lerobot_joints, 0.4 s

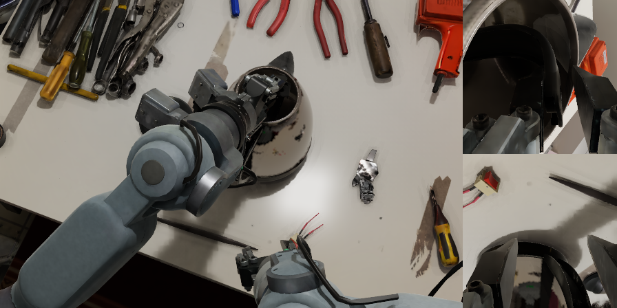R joints 28 51 -77 127 -45 14 -67, 408 -28 105, 45 19 -87, -39 92 0, 46. L joints 30 -76 1 -102 -112 -15 -69, 630 -1 164, 73 -31 -61, 56 -23 79, 18. Camera 157 -35 1103, 35 8 -93, 22 -98 0
{"right_j1.pos": 28.4, "right_j2.pos": 51.4, "right_j3.pos": -77.0, "right_j4.pos": 126.9, "right_j5.pos": -45.2, "right_j6.pos": 13.7, "right_j7.pos": -66.8, "right_grip.pos": 45, "left_j1.pos": 30.3, "left_j2.pos": -76.0, "left_j3.pos": 1.4, "left_j4.pos": -102.4, "left_j5.pos": -112.0, "left_j6.pos": -14.8, "left_j7.pos": -69.1, "left_grip.pos": 18}

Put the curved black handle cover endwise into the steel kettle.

{"right_j1.pos": 29.2, "right_j2.pos": 41.2, "right_j3.pos": -78.4, "right_j4.pos": 117.1, "right_j5.pos": -48.8, "right_j6.pos": 22.6, "right_j7.pos": -56.6, "right_grip.pos": 46, "left_j1.pos": 27.4, "left_j2.pos": -72.5, "left_j3.pos": 2.8, "left_j4.pos": -106.0, "left_j5.pos": -115.1, "left_j6.pos": -18.1, "left_j7.pos": -72.3, "left_grip.pos": 20}
